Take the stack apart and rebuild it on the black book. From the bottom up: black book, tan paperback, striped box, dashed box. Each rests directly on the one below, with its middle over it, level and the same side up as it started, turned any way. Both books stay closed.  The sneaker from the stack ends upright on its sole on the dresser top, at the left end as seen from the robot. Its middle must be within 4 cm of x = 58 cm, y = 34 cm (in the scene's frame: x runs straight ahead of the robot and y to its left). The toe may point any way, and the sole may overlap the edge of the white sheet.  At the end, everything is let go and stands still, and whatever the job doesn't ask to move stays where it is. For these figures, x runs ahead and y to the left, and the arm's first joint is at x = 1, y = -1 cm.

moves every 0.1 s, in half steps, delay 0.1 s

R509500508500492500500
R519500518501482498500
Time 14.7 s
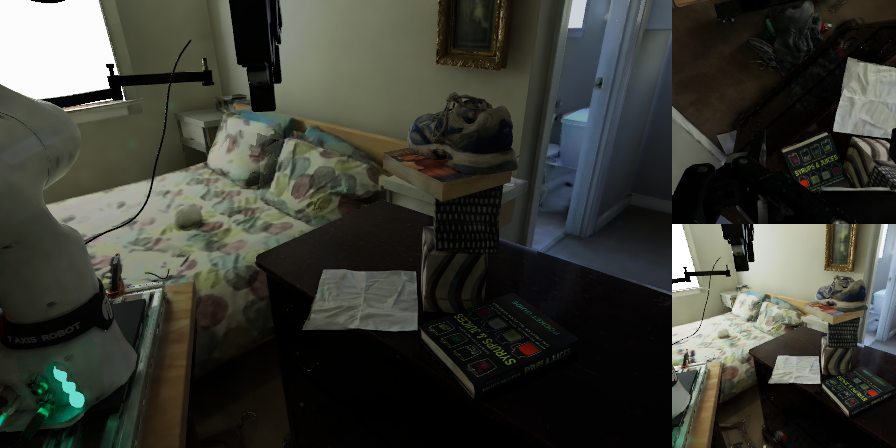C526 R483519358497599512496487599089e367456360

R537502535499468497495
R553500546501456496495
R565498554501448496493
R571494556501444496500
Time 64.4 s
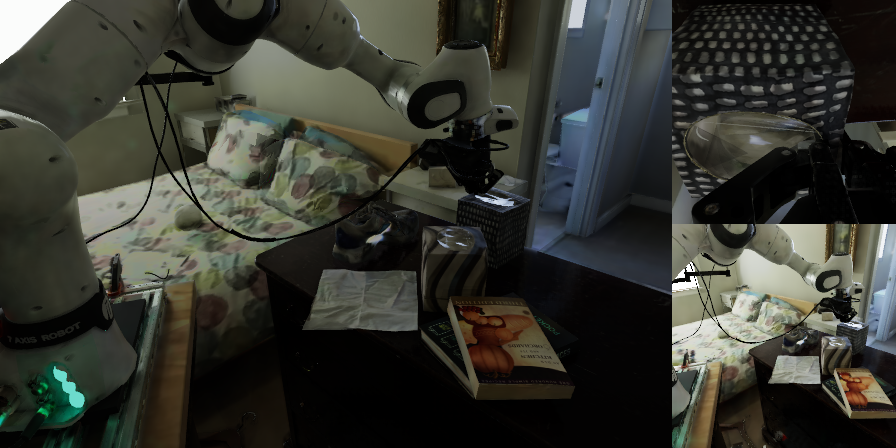C526 R577600473521596518438498579010e459499418

R512522504509504501491
R512522504509504501491
R511524502508504503491
R509526501508502503491
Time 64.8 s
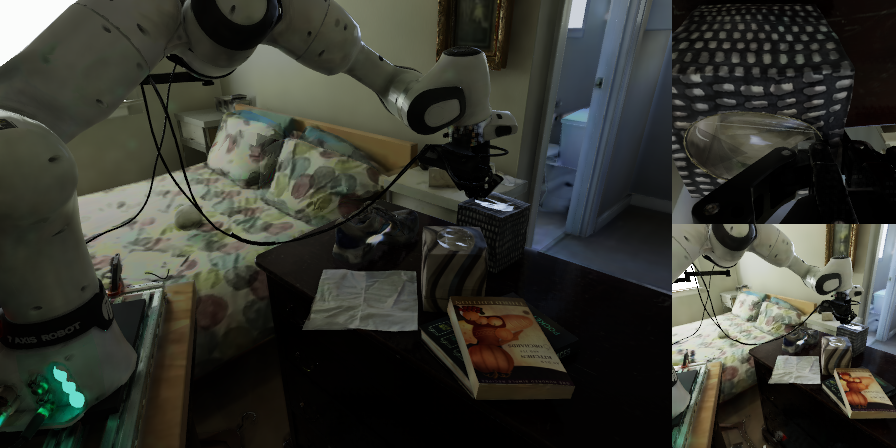C526 R577602473521596518439498579010e460501419

R511524502508502503491
R511518502508502503491
R511512502508502503491
R509512501508502503491
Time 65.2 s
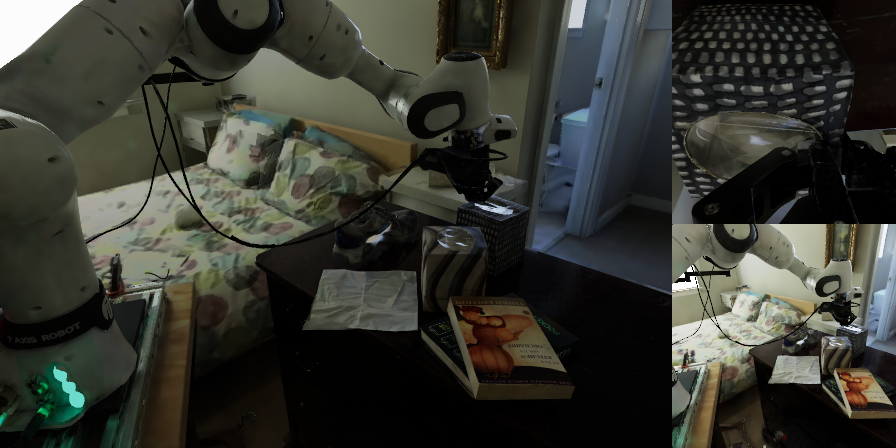C526 R578604473521596518439498579010e460502419

R509512501508502503491
R509512501508502503491
R508510498508502503491
R506510499
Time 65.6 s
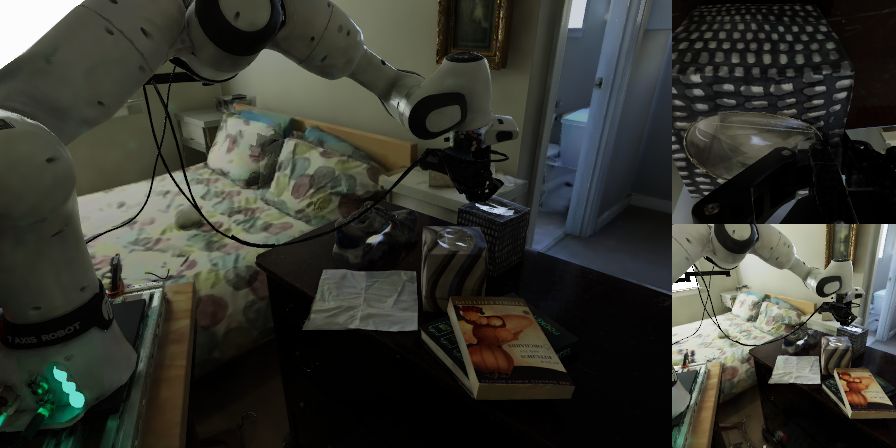C526 R578604473521596521440496580010e461502418

R503510499
R501510498
R498510499
R497510498
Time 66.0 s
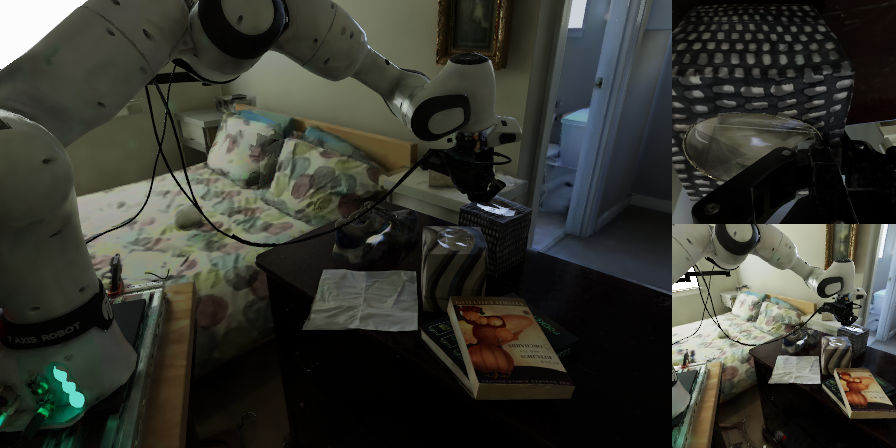C526 R579604473520595522440494580010e462503417

R497510498
R497510498498498499539
R497512498498498499539
R497512498498498499538
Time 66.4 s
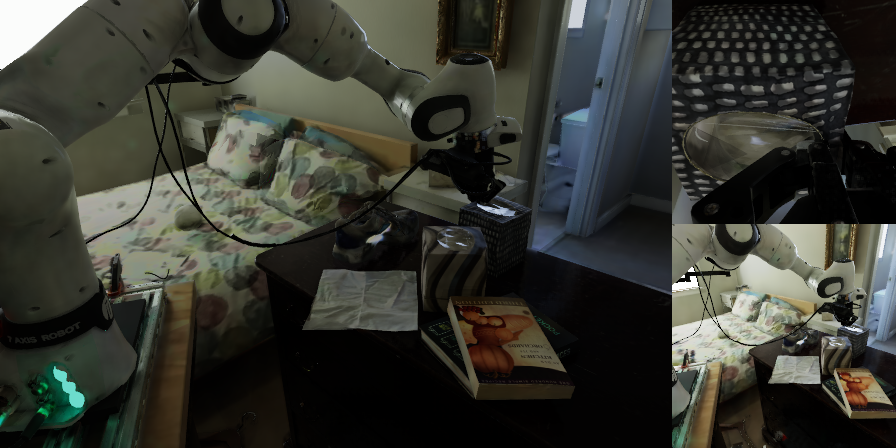C526 R579605473520595522440494580021e462503417

R498504499498498499528
R499470502500498500519
R501440503500500500509
R497412498
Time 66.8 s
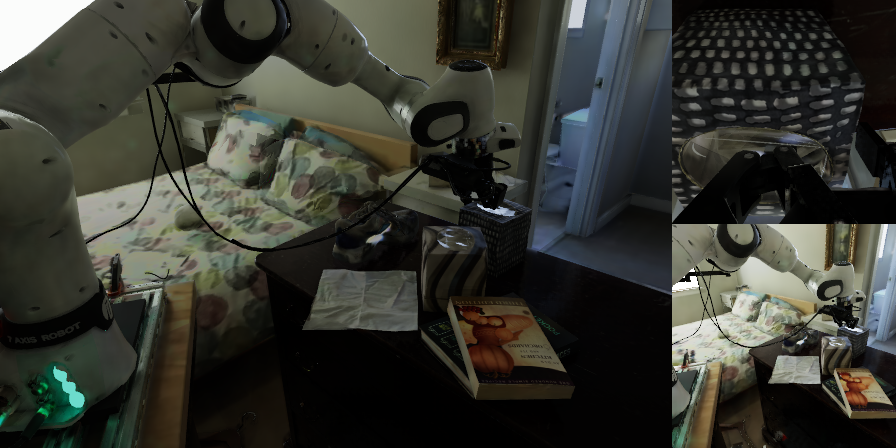C526 R580605474521595522440495580049e462503417

R489394488499504502500
R467410460497520505500
R445432435494536505500
R424462413492550509500
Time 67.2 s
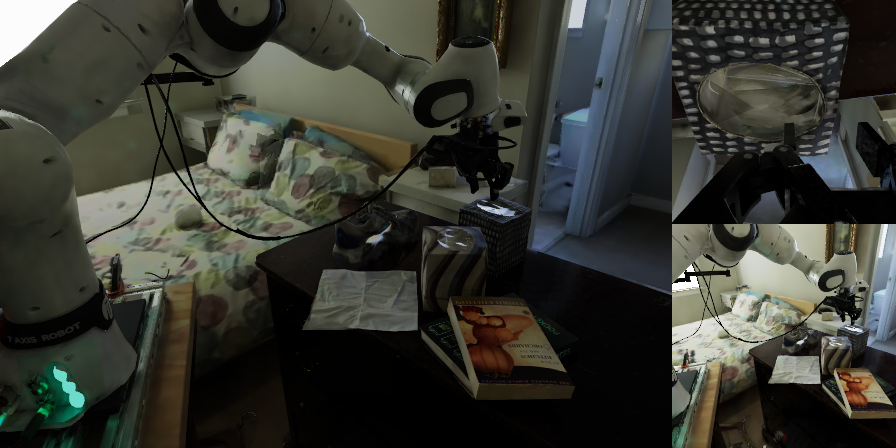C526 R582593473524594523444494582049e459498417

R410482401490556508500
R406490396491560506500
R404492392492562504500
R405492391492562504500
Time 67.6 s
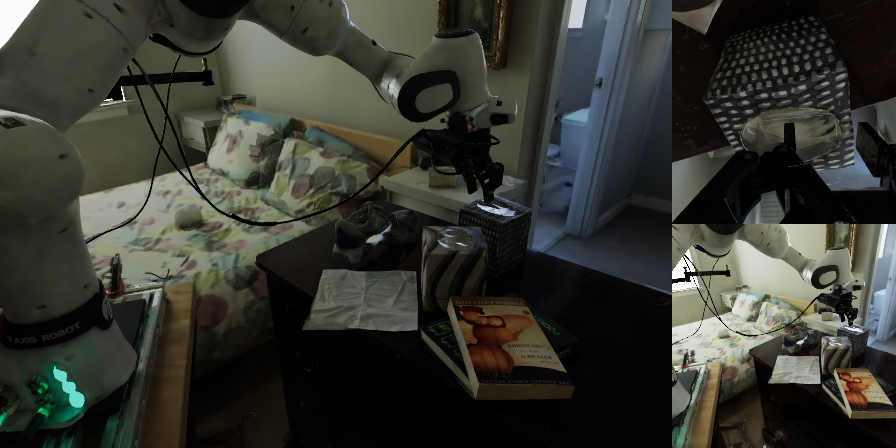C526 R575593462528595514467496594049e452489419

R408490398492556504500
R420488415495544504500
R426488427495538504500
R433488435496536502500
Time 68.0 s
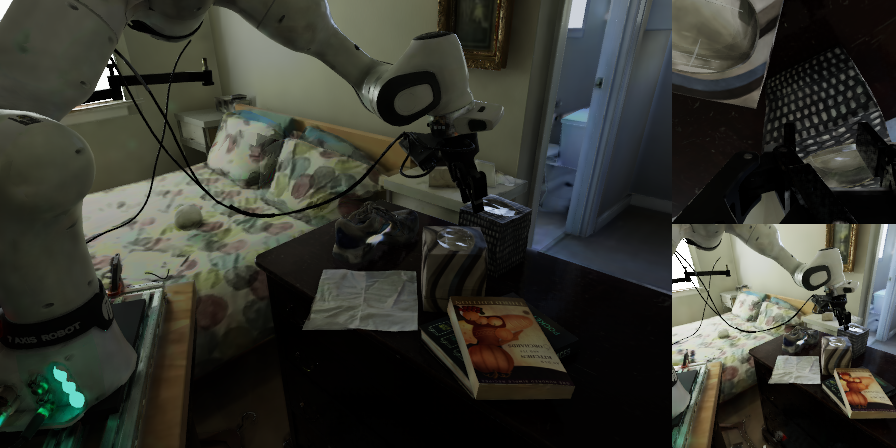C526 R568593452530595505489498599049e445484421

R440488439496532502500
R444488447498528503500
R448490452498524503500
R456488462498518503500
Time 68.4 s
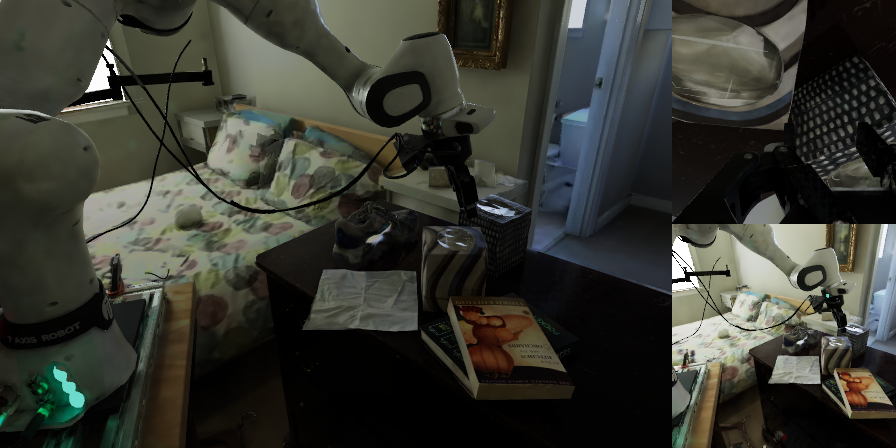C526 R564593447530595501502499600049e442481421

R457488463498516503500
R458488466498516503500
R457488463498516503500
R456488462498518503500
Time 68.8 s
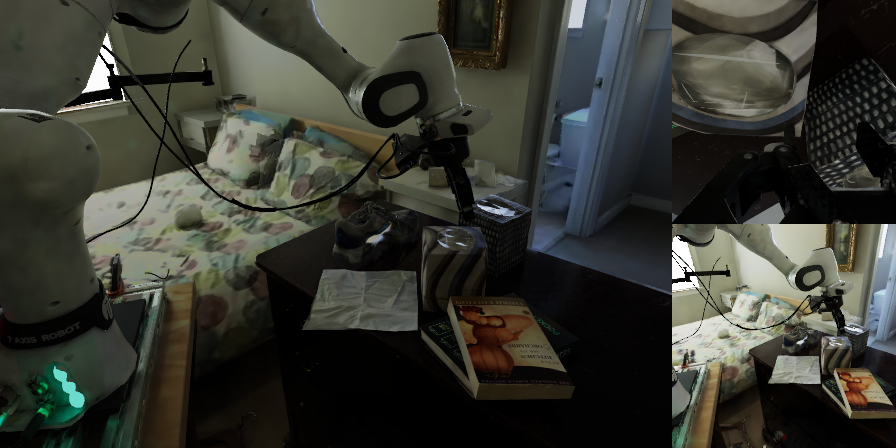C526 R563593444530595499507499600049e440480422

R458490466498516503500
R461490473498512503500
R463490477498508503500
R466490479499506502500
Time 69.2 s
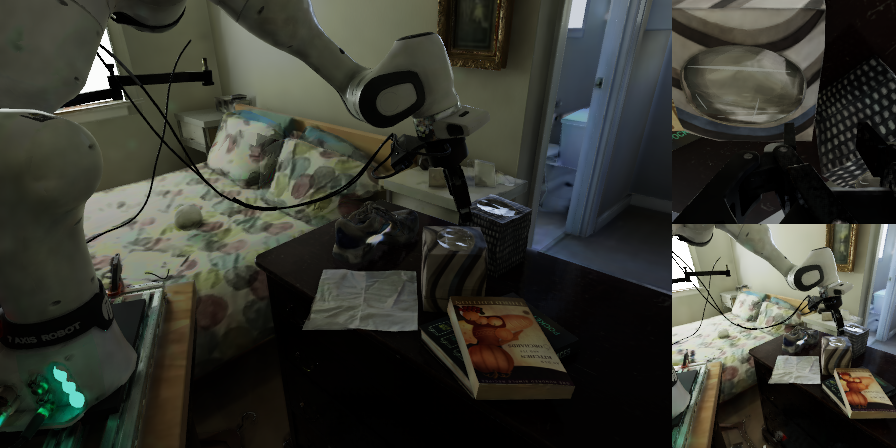C526 R562593443530595497511500599049e439480422

R468488480499506502500
R468488480499506504500
R468490483499506504500
R474494485
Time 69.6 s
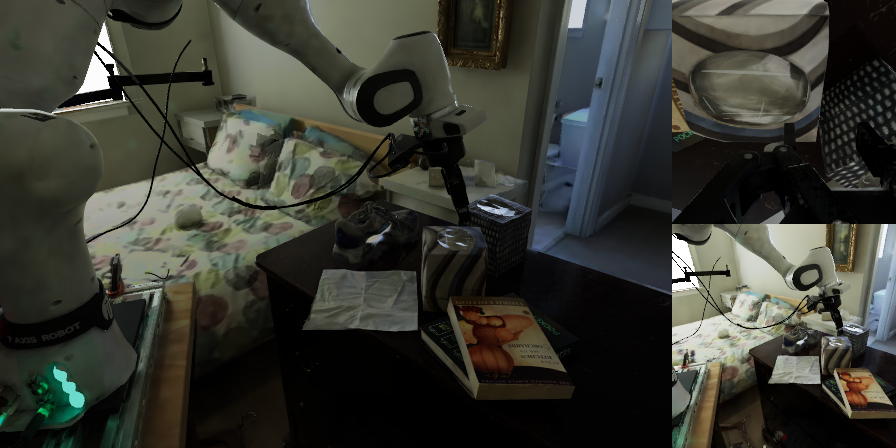C526 R560592442530595496513500599049e438478421

R482498487
R490502493
R499504497
R504504501
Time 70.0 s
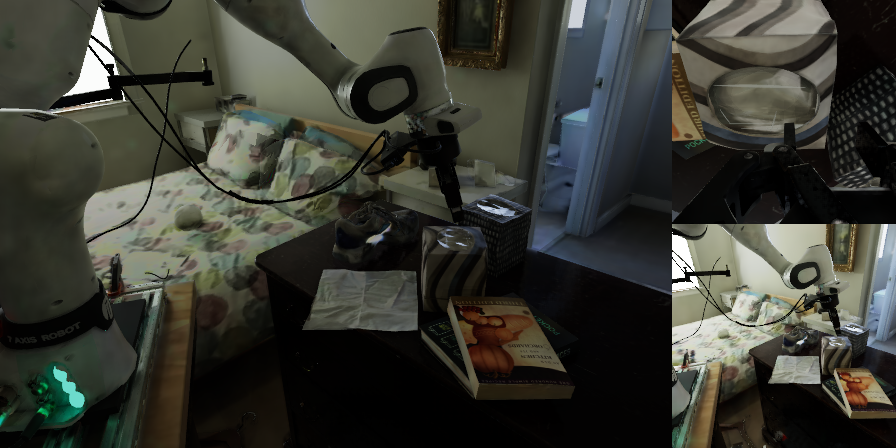C526 R557591440529596496514500599049e436476419

R506504502
R506502502
R506502502
R506502502
R506502502
R506502502
R506502502
R506502502
R506504502
R504504501
R504502501
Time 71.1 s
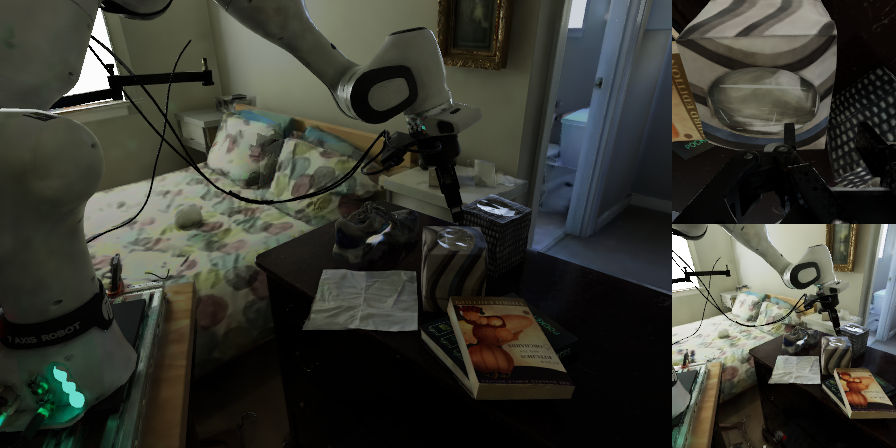C526 R557591440529596496514500599049e437476420

hold
hold
hold
hold
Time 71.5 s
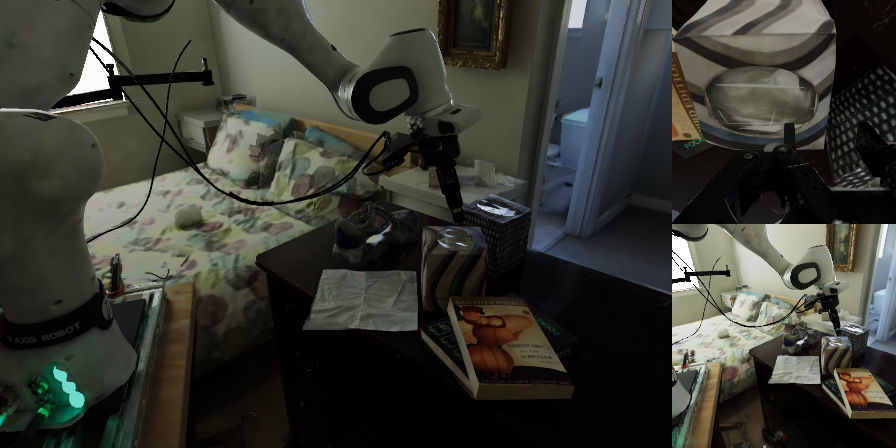C526 R558591440529596495514501599049e437476420

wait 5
R496518502
R494536505502498501500
R494552505
R497560505
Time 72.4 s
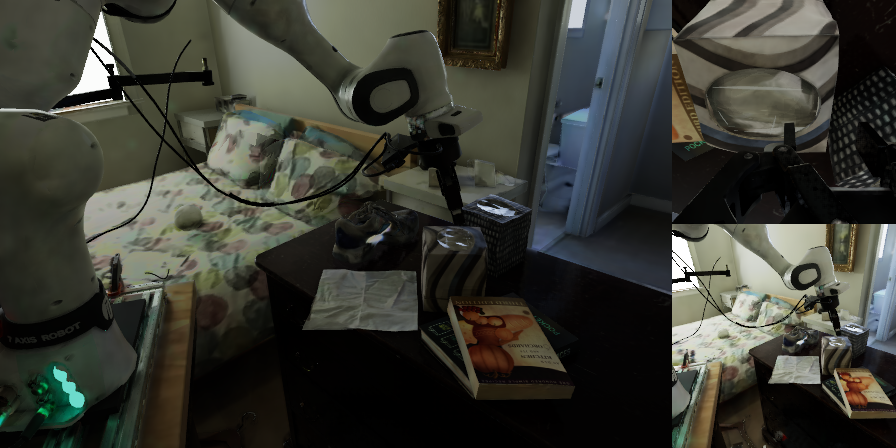C526 R557594440527596495514501599049e438477420

R504556505
R508548506503498495500
R509538508505498493500
R510532510505498493500
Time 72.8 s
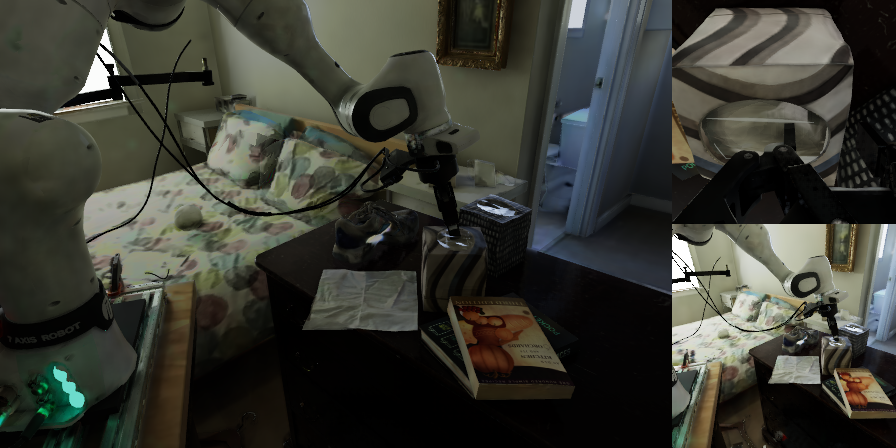C526 R556602439527596494514502599049e440480422

R509522511503498495500
R509514508503498495500
R510508510505498496460
R509506508505498496460
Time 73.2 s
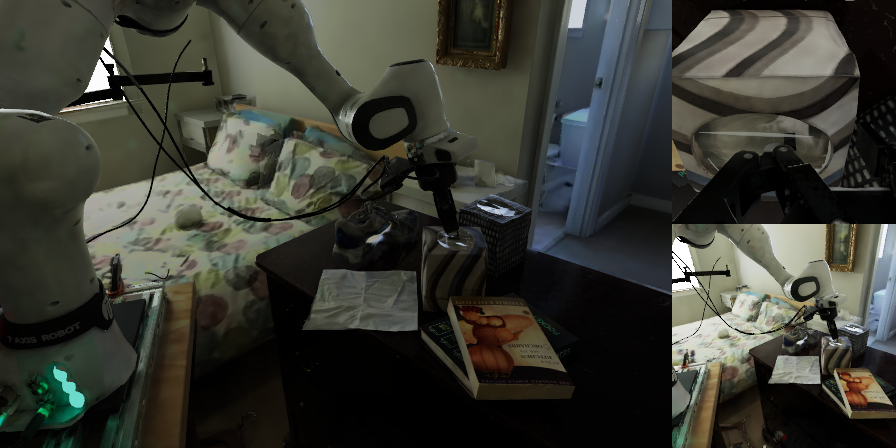C526 R556604440527596493514503599046e441482422

R509504508505498496460
R506504509505498496464
R504504508505496496475
R504504505502496497484
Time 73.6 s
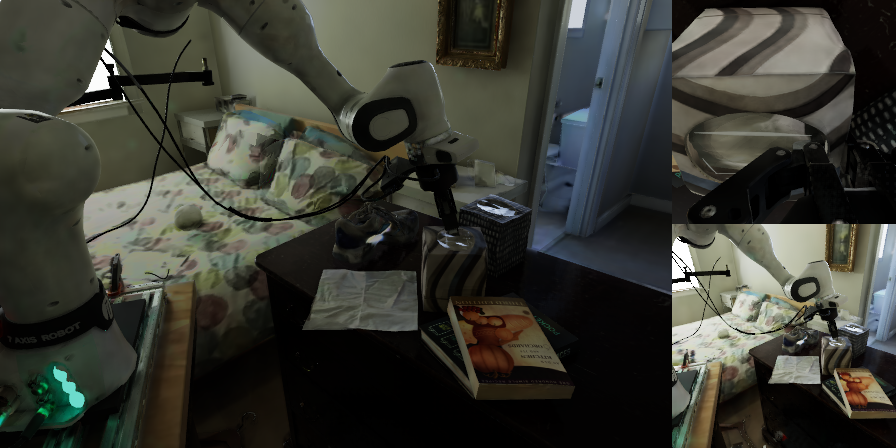C526 R557604441528596495514501599010e441482422

R502504501501496498491
R499504497500498500491
R498488496500500500491
R498472496
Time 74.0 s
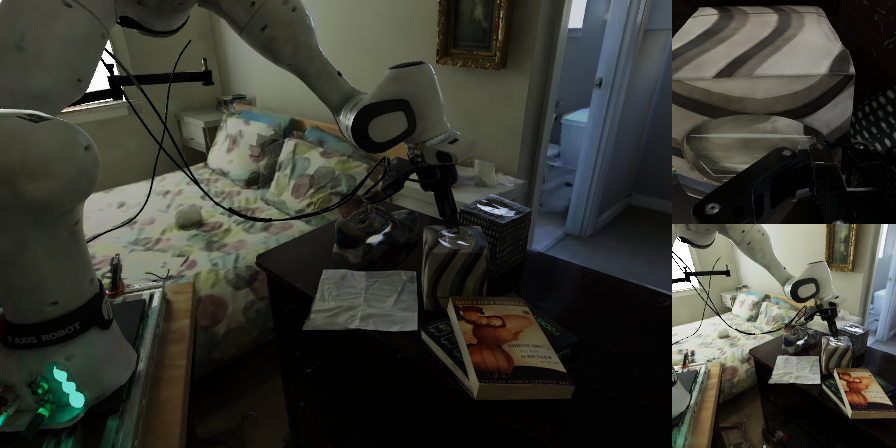C526 R557604441529596496513500599009e441482422

R498458496
R498444496
R495446497
R488454499
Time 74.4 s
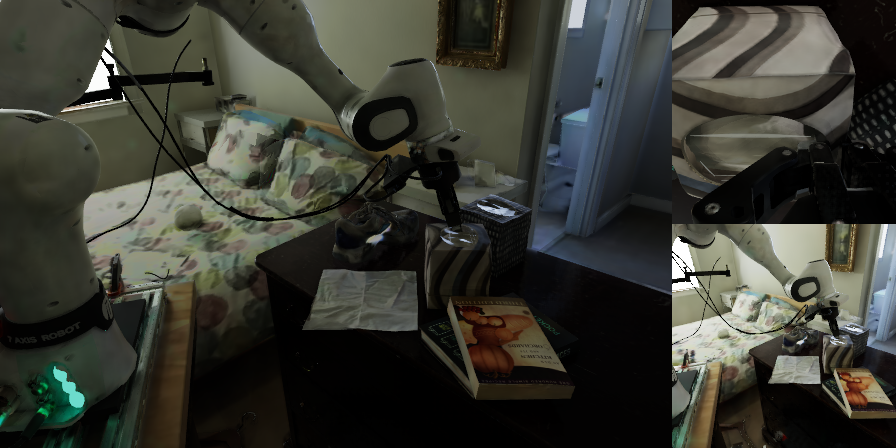C526 R559602441531595497513499599009e441482422

R485466497
R482474495
R480478494497498505491
R480478494497498505491
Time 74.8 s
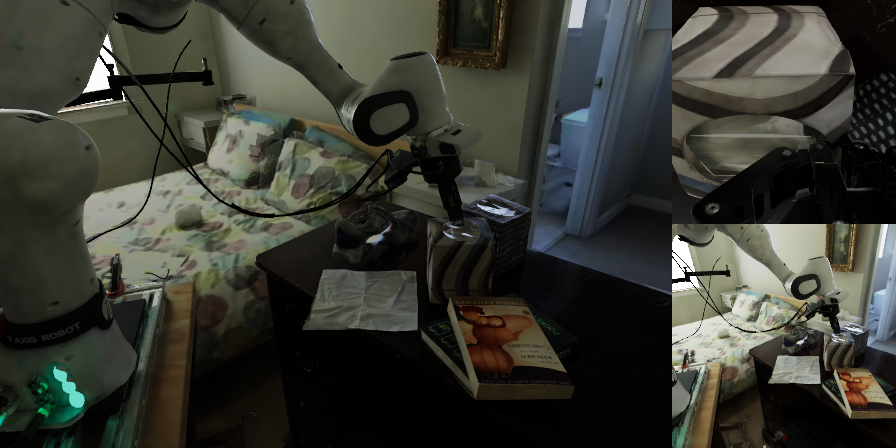C526 R559600441531595497513499599009e440480421

R482480495
R483484496
R486492495
R491498496
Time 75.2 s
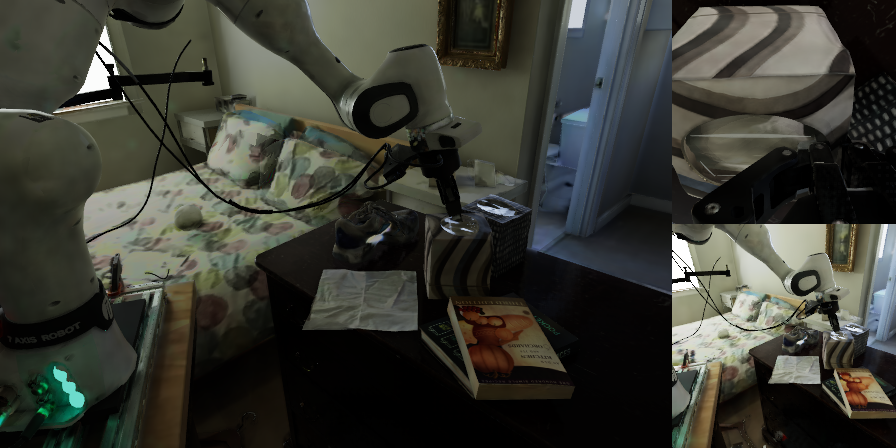C526 R557597441529596497511500599009e439479421

R497502498
R501504498
R504504501
R506502502
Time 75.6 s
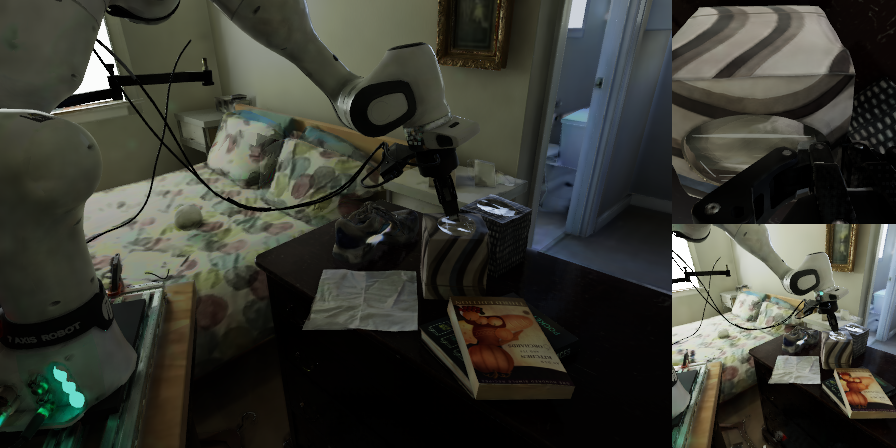C526 R556597440528596497512500599009e439478420

R506502502
R505502503
R505502503
R506502502
R506502502
R506502502
R506502502
R506502502
R506502502
R506502502
R506502502
R504502501
R504502501
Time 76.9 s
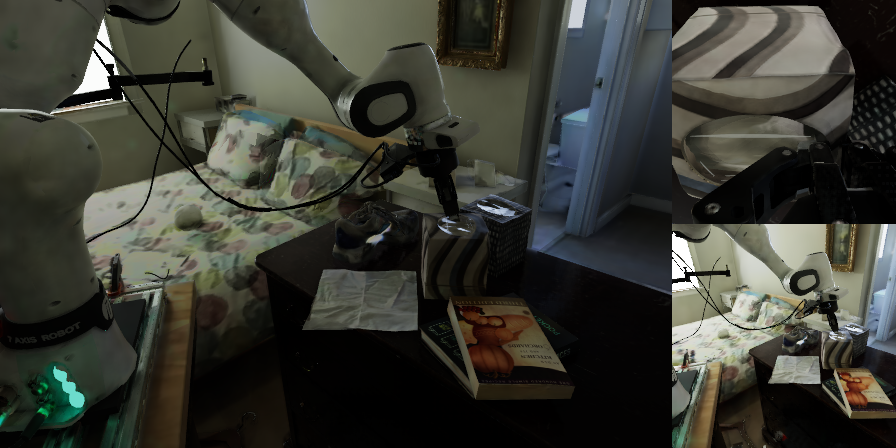C526 R557597441529596496513500599009e439478420

hold
hold
hold
hold
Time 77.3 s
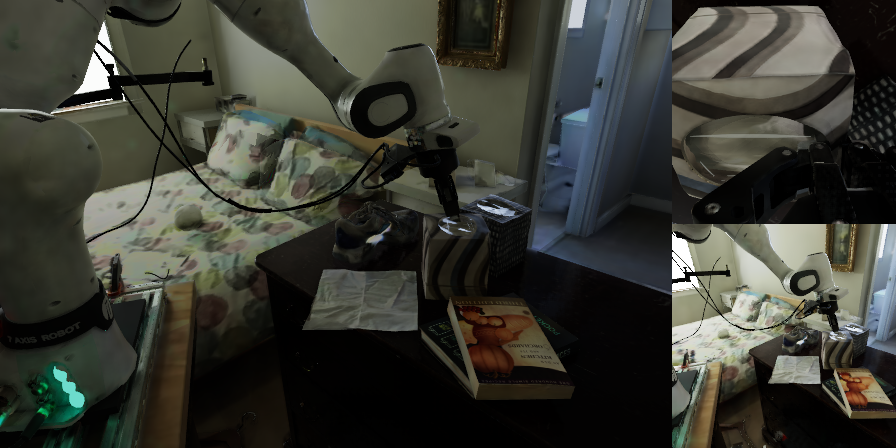C526 R557597441529595496513500599009e439478420

hold
R501478496
R500456493
R502426472
R501400452502498504491
R494412431503498509491
R489434414505496511491
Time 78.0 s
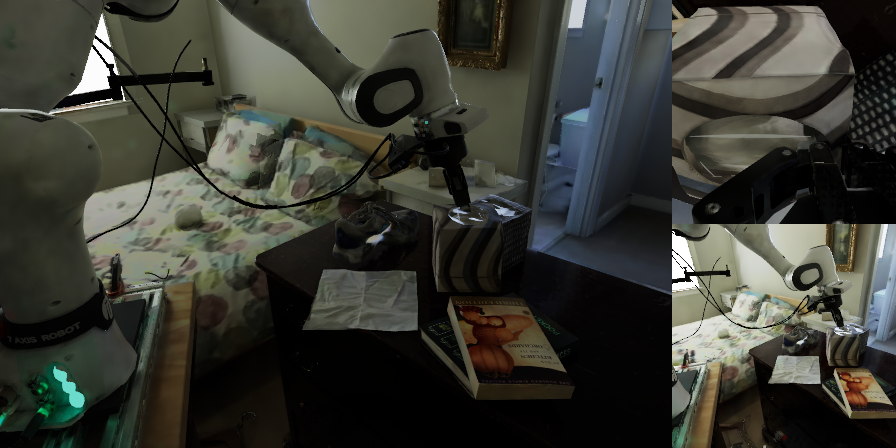C526 R562587435532595495513501599009e439475417

R482460410505494513491
R479484403504490512491
R479494403504488512491
R479498410504488512491
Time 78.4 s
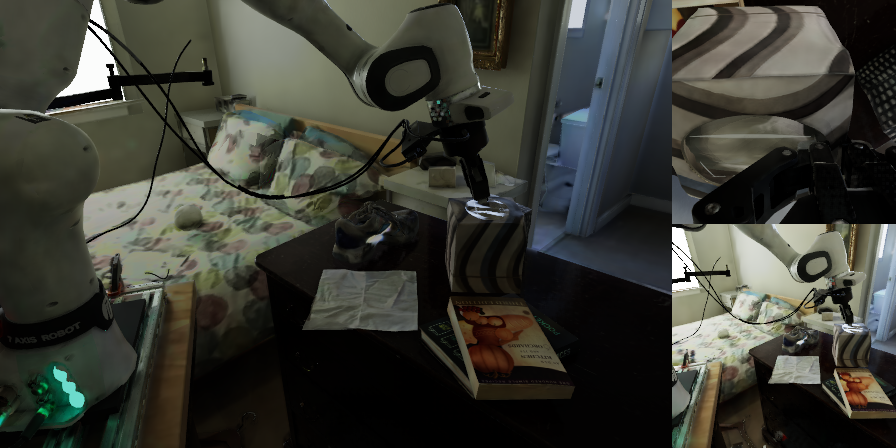C526 R565583421530595495513501599009e440471411

R481498414506488512491
R482496417506488512491
R482494424509488511491
R477494452509488511491
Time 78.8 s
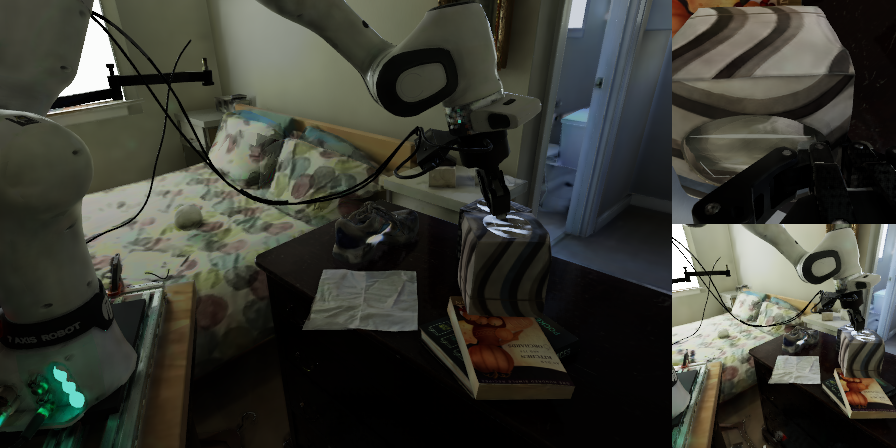C526 R567583406528596495511502599009e444470405

R474504467510490510491
R473514479509490508491
R473520483509490508491
R476522486510492507491
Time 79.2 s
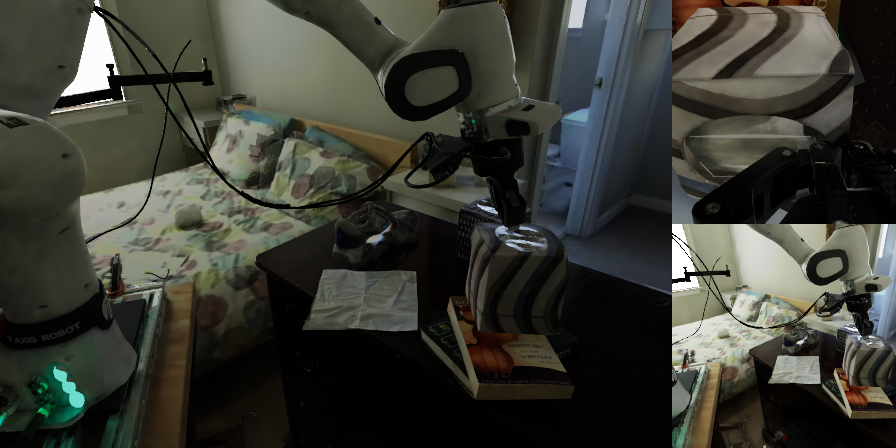C526 R568585399526597495509502600009e446469402

R478516490509492504491
R481516496509494504491
R483518503508494503491
R483520507508494503491
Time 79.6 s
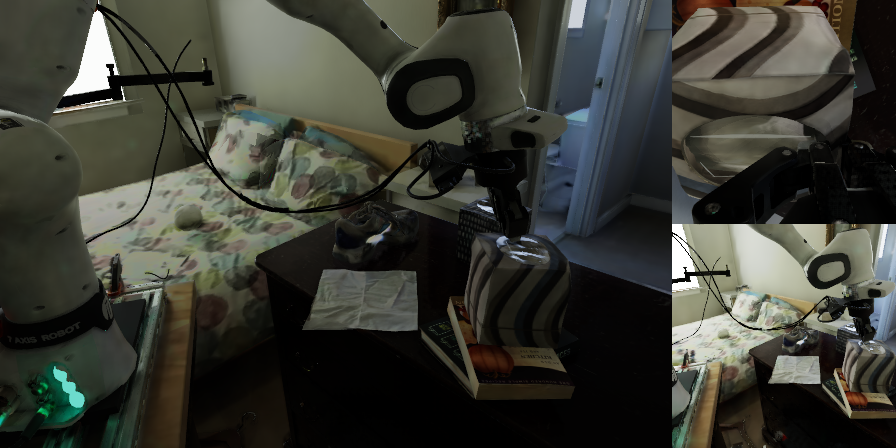C526 R567587396524597497509501600009e447469400

R484522509506494502491
R485526507506494502491
R487524505506494499491
R489518505506496499491
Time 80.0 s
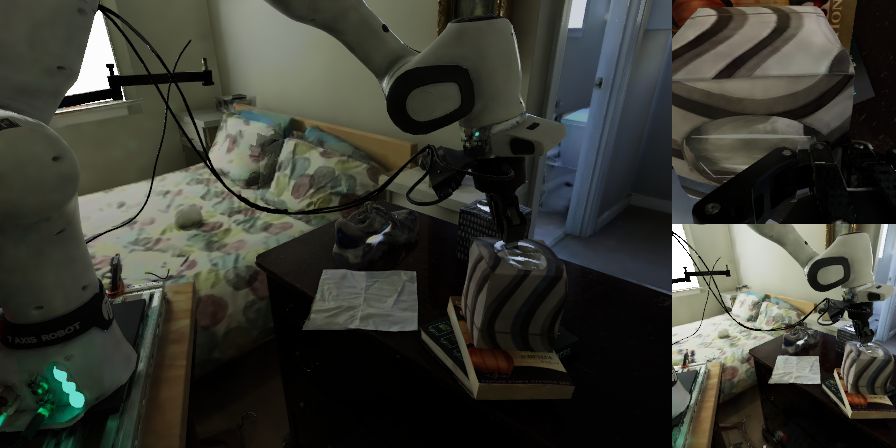C526 R566590397523597498508500600009e448470400

R489512502504496501491
R489506505504496501491
R489504505504496501491
R489504505506496499491
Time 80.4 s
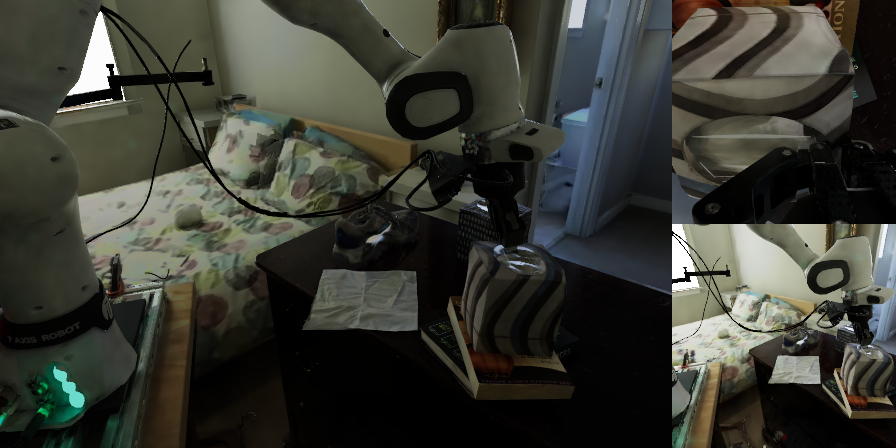C526 R566591396523597498508500600009e449470400

R489504505504496501491
R491502503
R493500503
R495498504
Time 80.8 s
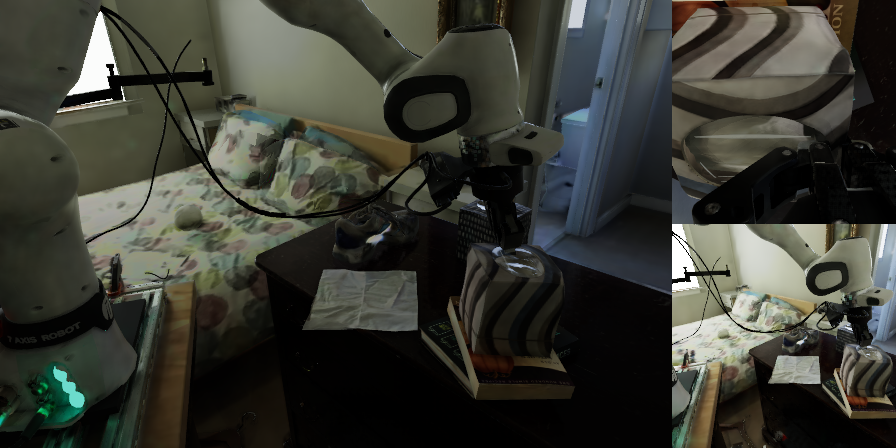C526 R566591397523597500507499600009e449470400

R495498504
R493498503
R495498504
R495498504
R496498502
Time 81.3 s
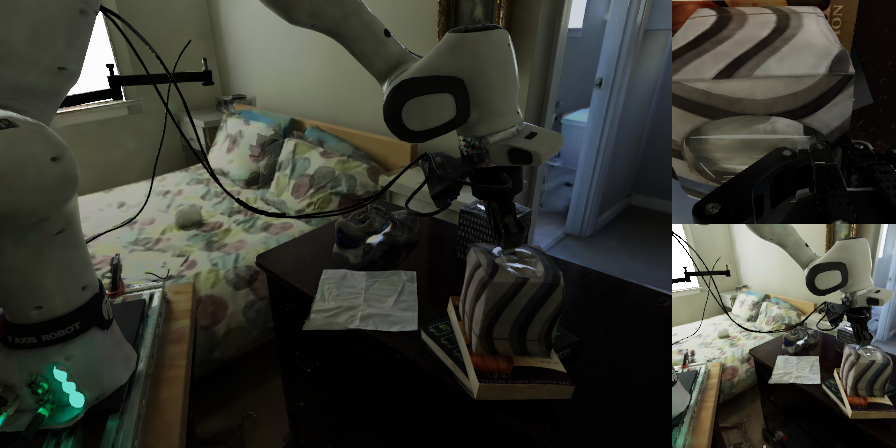C526 R565591397523597500506499600009e449470400

R496498502
hold
hold
hold
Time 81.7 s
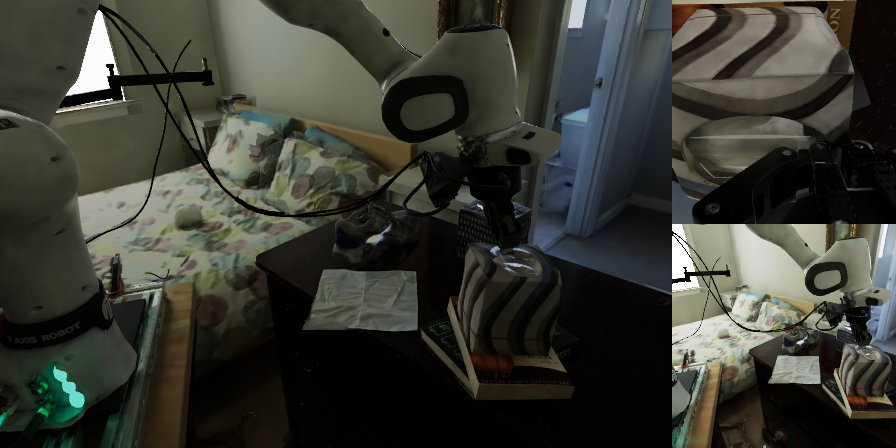C526 R565591397523597500506498600009e448470400

hold
hold
R501500498498500499540
R501502498498500499540
R501502498498500499538
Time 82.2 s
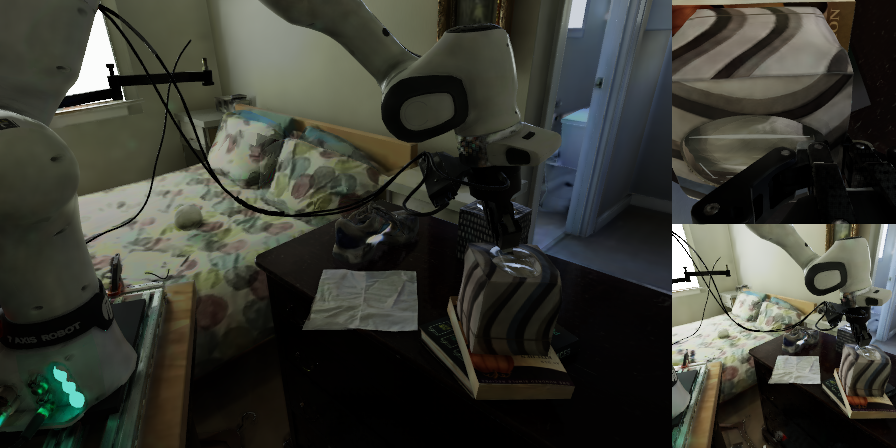C526 R565591397523597500506498600020e448470400

R501502498498500499528
R501484498498500499519
R501464498498500499510
R501444498
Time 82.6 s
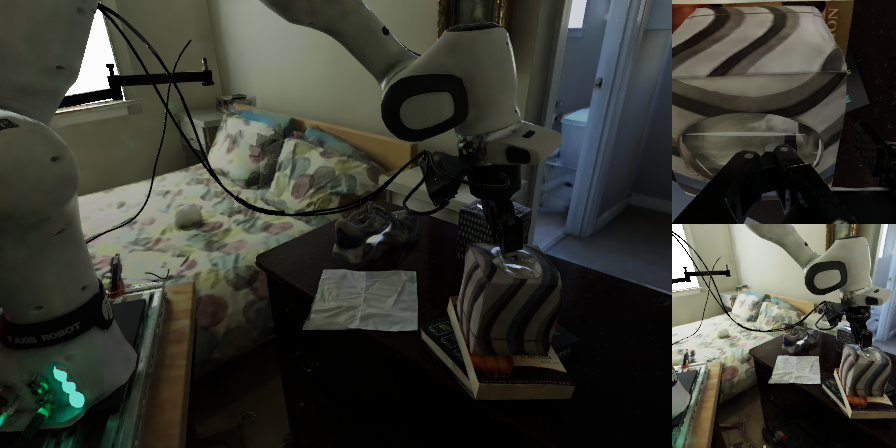C526 R565590398524597501506497600049e447469399

R499430497
R499440523498492503500
R501454552498486503500
R504472561498486503500
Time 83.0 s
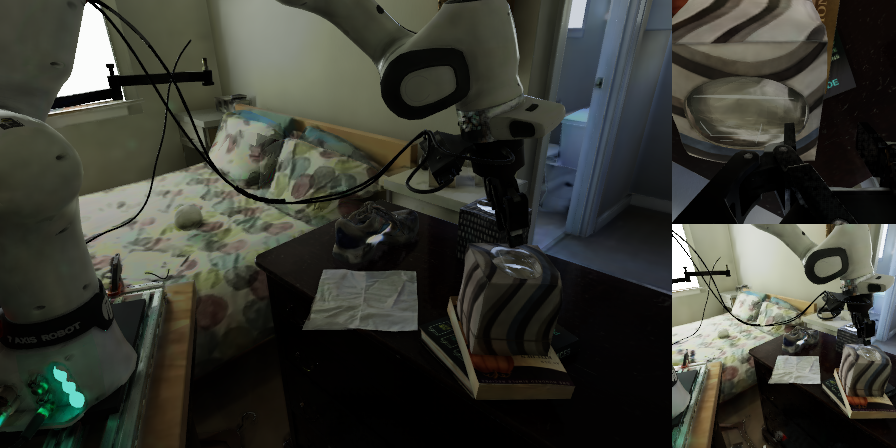C526 R566580401526597503502496600049e444466398

R512486574496482502500
R518496580493478503500
R521500582493476503500
R527504584492474502500
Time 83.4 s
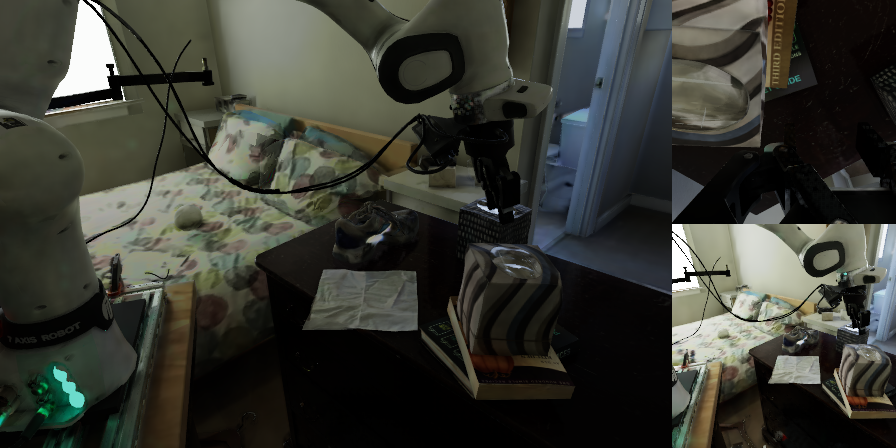C526 R566577414526596507492495600049e443466399

R531508585490474500500
R535514583490474500500
R538522582490474500500
R538528582490472500500
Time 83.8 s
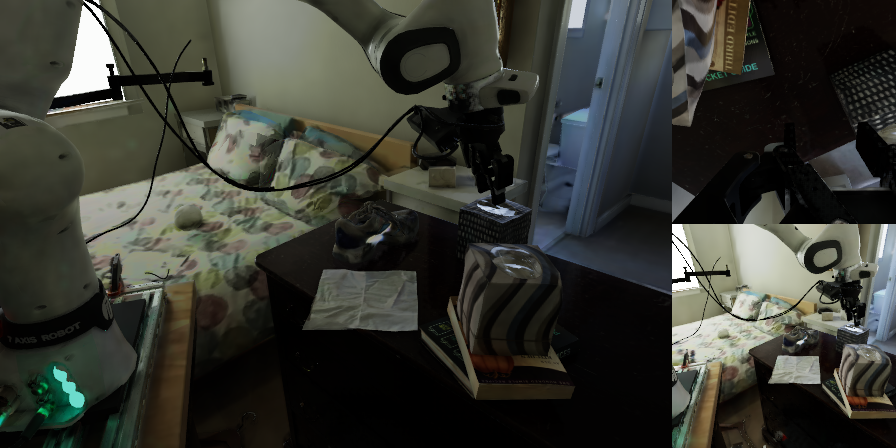C526 R568576429526596511479495598049e444468401

R540532579490474500500
R542538580490474500500
R541542582492474502500
R541546582492474502500
